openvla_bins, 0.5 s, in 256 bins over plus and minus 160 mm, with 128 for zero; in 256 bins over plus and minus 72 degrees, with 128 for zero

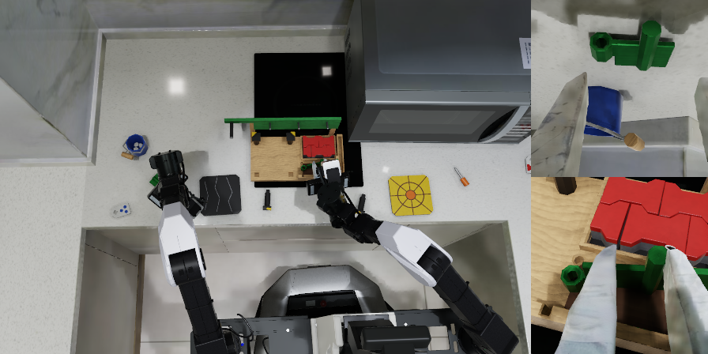R 152 -35 1342, -20 -75 63, 98 -20 7, 27. L -278 21 1340, -36 -9 93, -63 76 -17, 55. Camera 1336, 0 -28 -96

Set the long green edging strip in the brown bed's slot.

128 128 127 128 128 128 72 128 128 128 128 128 128 140
